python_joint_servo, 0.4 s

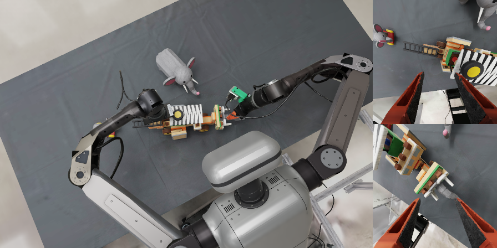R joints 31 120 -32 -22 -62 75, 300 -166 169, 17 45 -88, 29 -87 -39, 66. L joints -48 155 -69 -5 88 -73, 410 112 232, 1 -3 -100, -22 -98 3, 57. Camera 151 139 1281, 18 -10 -98, -49 -87 0
right.servo_j([0.536, 2.087, -0.562, -0.389, -1.086, 1.307])
right.gripper.move(0.066)
left.servo_j([-0.830, 2.703, -1.212, -0.082, 1.534, -1.273])
left.gripper.move(0.057)

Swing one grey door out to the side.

right.servo_j([0.625, 2.274, -0.625, -0.289, -1.245, 1.584])
left.gripper.move(0.058)
